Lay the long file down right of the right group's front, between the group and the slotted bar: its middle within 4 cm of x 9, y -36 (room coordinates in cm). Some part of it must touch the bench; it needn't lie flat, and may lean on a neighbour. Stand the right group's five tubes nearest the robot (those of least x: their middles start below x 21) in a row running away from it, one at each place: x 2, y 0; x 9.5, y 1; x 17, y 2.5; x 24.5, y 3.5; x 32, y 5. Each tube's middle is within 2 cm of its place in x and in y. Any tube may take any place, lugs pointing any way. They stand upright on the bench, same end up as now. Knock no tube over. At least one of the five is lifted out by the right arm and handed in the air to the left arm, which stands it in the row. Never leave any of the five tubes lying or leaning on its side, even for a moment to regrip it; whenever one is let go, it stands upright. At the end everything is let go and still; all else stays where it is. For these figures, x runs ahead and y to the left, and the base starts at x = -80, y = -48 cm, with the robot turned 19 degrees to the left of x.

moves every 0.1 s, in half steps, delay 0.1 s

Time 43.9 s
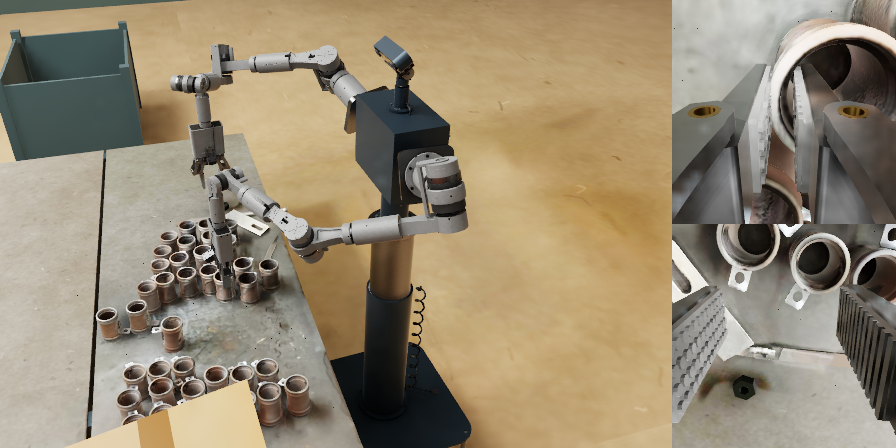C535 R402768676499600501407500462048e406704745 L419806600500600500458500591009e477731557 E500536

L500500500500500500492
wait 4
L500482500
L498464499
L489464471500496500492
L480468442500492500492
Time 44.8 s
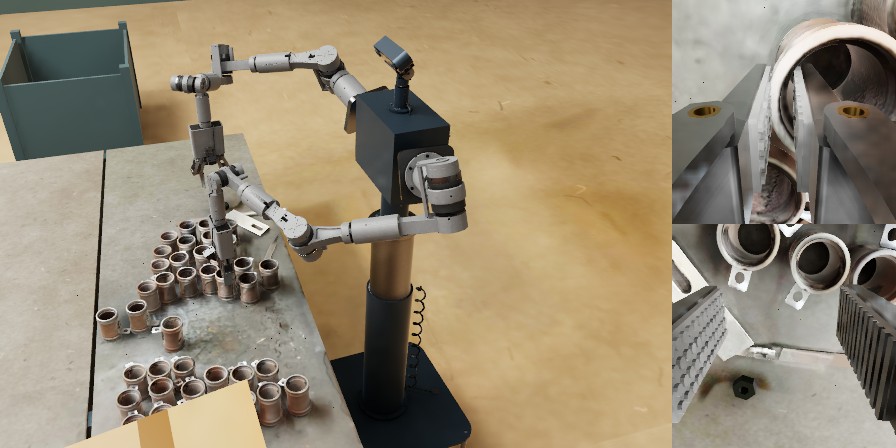C535 R402768676499600501407500462048e406704745 L420802599500600500458500591009e477730554 E500536

L478482401500478500492
L477494373500466500492e503496412
L479500361500460500492e509498410
L480500359497458501492
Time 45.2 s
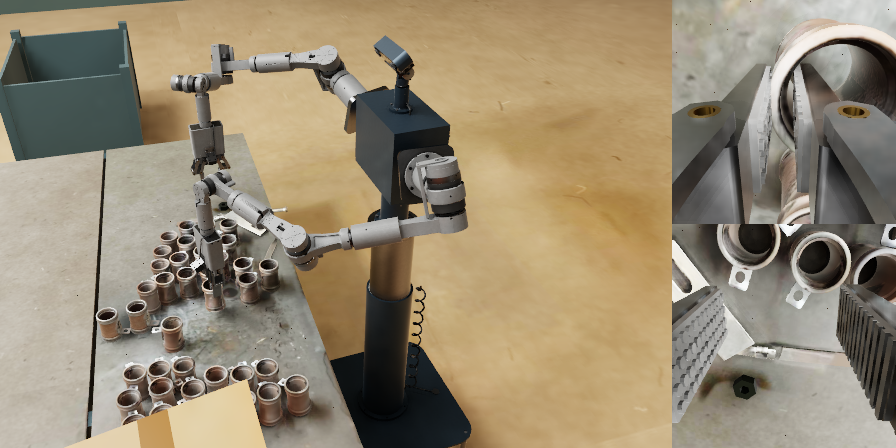C535 R402768676499600501407500462048e406704745 L415800575501600500439501579009e477728541 E500536

L482514377500476500492
L483528392500492500492
L492532440
L498534480
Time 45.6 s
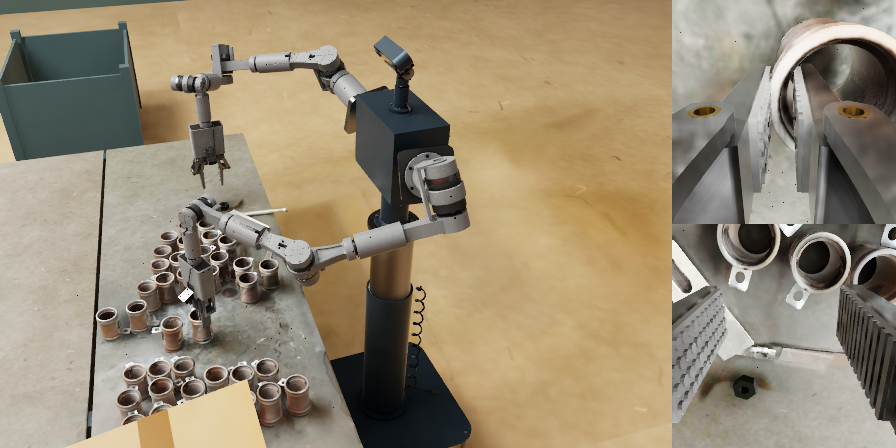C535 R402768676499600501407500462048e406704745 L411805552500600499429501571009e479729531 E500536

L499520496
L502506501
hold
hold
